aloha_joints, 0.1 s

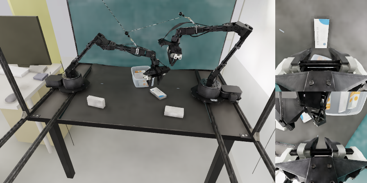R joints -25 -20 33 6 70 -44, 97 -209 184, -5 16 -99, 96 29 0, 21. L joints 6 46 -34 -8 74 58, 27 -109 50, -14 -9 -99, -64 77 2, 63. Camera -985 -125 665, 83 11 -55, 13 -99 0
[0.097, 0.801, -0.589, -0.136, 1.286, 1.011, 1.00, -0.440, -0.348, 0.580, 0.111, 1.227, -0.768, 0.33]

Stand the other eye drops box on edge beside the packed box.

[0.088, 0.785, -0.597, -0.135, 1.294, 1.017, 1.00, -0.440, -0.347, 0.580, 0.110, 1.227, -0.769, 0.32]
